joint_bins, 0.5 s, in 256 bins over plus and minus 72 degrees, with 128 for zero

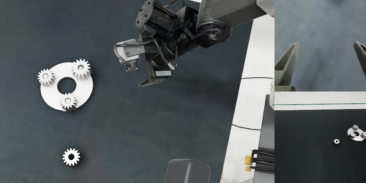R joints 4 71 -49 10 1 -27, 344 23 126, 51 8 -86, 45 -87 19, 80. Camera 258 347 808, 10 -36 -93, -96 -27 0

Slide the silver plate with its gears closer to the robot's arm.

131 163 69 172 133 101 216
